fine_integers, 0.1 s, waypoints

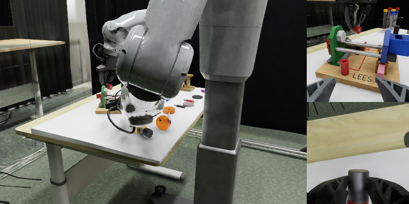R 573 -244 72, 31 -4 -95, -19 -98 -2, 25. L 371 -51 66, 69 -68 -27, -70 -71 0, 49. Camera -139 736 389, 41 -85 -32, -90 -43 0
57337,-24354,7164,30766,-3065,4948,2458,37143,-5117,6560,20246,-8344,15444,4933

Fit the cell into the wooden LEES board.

57382,-22118,8164,31032,899,5600,0,37159,-5045,6496,20185,-8488,15357,4994
